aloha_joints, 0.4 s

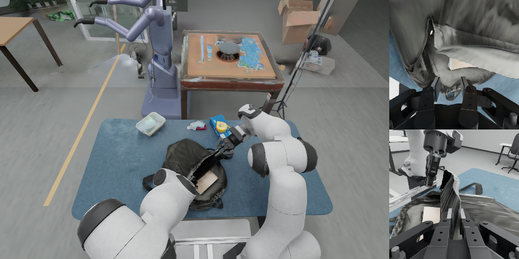R joints 9 35 -13 -102 55 79 160, 492 -67 182, -52 78 -35, 81 58 9, 9. L joints -3 -19 -36 -171 -94 156 -51, 291 61 122, 19 -43 -88, 78 -48 40, 33. Camera -98 78 1133, 62 -1 -78, 2 -100 3
[-0.044, -0.335, -0.627, -2.979, -1.637, 2.731, -0.897, 0.38, 0.150, 0.614, -0.221, -1.779, 0.954, 1.379, 2.797, 0.11]

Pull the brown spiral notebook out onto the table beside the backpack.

[0.020, 0.082, -0.621, -2.742, -2.536, 2.924, 0.127, 0.31, 0.152, 0.606, -0.220, -1.788, 0.962, 1.385, 2.787, 0.01]
